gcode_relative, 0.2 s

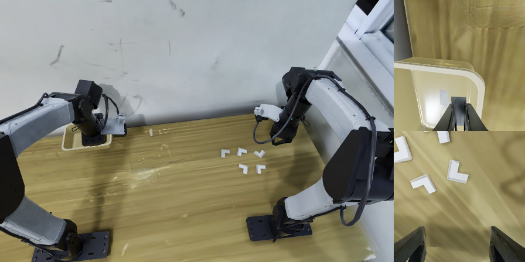R 260 -341 139, -2 0 -100, 84 -54 -2, 56. L 331 259 76, 21 4 -98, -97 -13 -21, 10. Camera -79 3 729, 54 -11 -84, -10 -99 6

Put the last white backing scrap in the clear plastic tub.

T1 G91 G1 X0.0 Y0.0 Z0.0 A0.0 B0.0 C0.0 S55.8
T2 G91 G1 X15.7 Y12.9 Z-27.0 A-0.3 B-0.5 C0.1 S5.9
